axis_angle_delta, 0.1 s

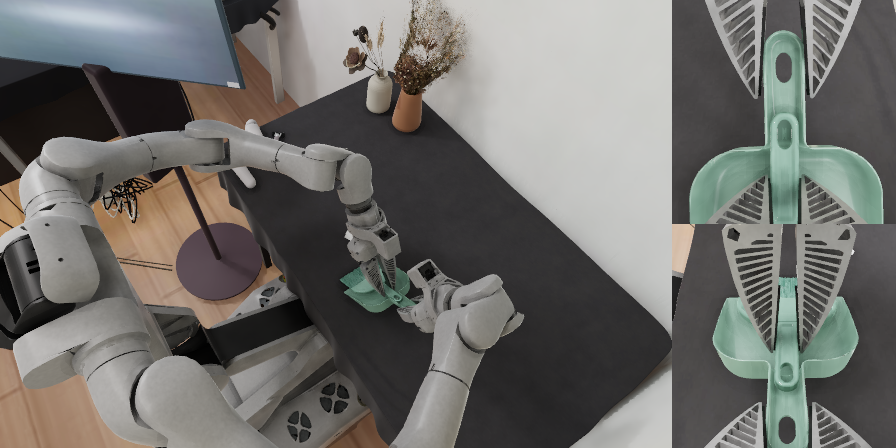R 509 -208 114, -1 42 -91, 100 4 0, 30. L 506 -131 79, 1 -50 -87, -100 -2 0, 19. Camera 150 -450 1113, 29 44 -85, 83 -55 0

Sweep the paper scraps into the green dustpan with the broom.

right position: 0.1 0.0 0.1; rotation: 0.24 -0.96 -0.12 0.3; gripper: 0.0
left position: 0.3 0.5 0.7; rotation: -0.57 -0.06 0.82 2.1; gripper: 0.0
